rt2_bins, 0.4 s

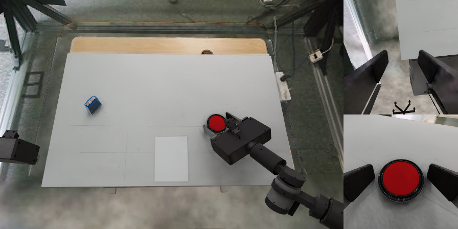R 555 -165 18, 70 42 -58, 51 -86 -1, 86. L 411 387 134, 9 -5 -99, -10 -99 4, 52. Camera 251 28 784, 40 -4 -92, -2 -100 4

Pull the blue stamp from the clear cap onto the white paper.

0 113 130 154 126 131 133 0 195 88 121 122 81 82 106
